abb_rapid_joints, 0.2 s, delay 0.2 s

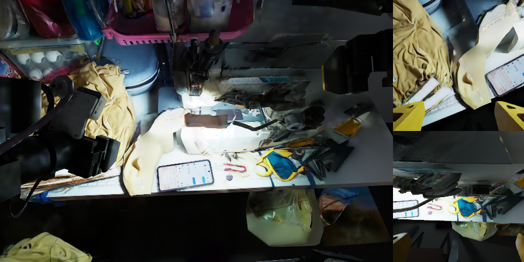R joints -12 76 99 -84 -6 -12, 272 -269 400, 48 1 -88, 3 -100 0, 94. L joints -9 56 47 -44 6 12, 264 172 255, 58 -20 -79, -37 -93 -4, 60. Camera 57 2 639, 49 -6 -87, -7 -100 3
T_ROB_R: MoveAbsJ [-12.3,76.2,98.7,-84.4,-6.2,-12.0], vmax, fine, tool0;
T_ROB_R: g_MoveTo 94.0;
T_ROB_L: MoveAbsJ [-8.9,56.2,46.9,-43.6,6.5,11.9], vmax, fine, tool0;
T_ROB_L: g_MoveTo 60.1;

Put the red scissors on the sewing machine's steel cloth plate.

T_ROB_L: MoveAbsJ [-17.8,55.9,34.3,-27.7,8.2,13.0], vmax, fine, tool0;
T_ROB_L: g_MoveTo 44.0;
